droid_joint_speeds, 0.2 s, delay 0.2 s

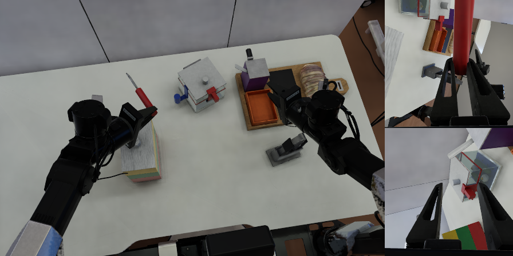R joints 17 91 -50 -20 7 84, 395 -189 184, 84 37 -40, -34 -22 -92, 41. L joints -21 93 -76 14 -25 -75, 356 119 239, 55 -69 -47, 31 -36 88, 16. Camera 71 65 922, 32 -5 -95, -15 -99 0

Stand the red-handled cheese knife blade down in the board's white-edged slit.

[0.19, 0.04, -0.01, -0.15, -0.09, 0.60, 0.58, -0.15, 0.32, -0.11, -0.37, -0.31, -0.45, 1.00]
